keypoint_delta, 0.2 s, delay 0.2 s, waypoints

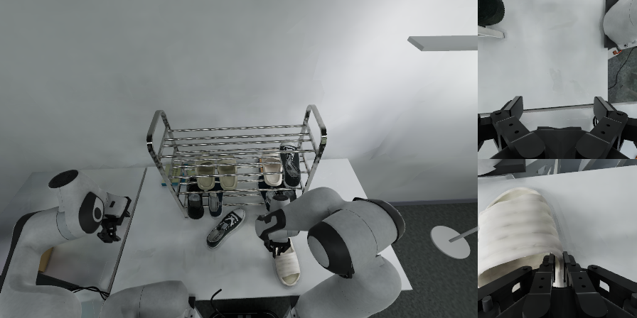R 164 1087 310, 0 89 -46, -100 3 7, 9. L -458 767 321, 3 100 1, -5 1 -100, 85. Camera 1135, -1 76 65, 100 2 0

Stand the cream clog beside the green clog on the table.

R500503500521499501483501502 L499500500501500500501500500
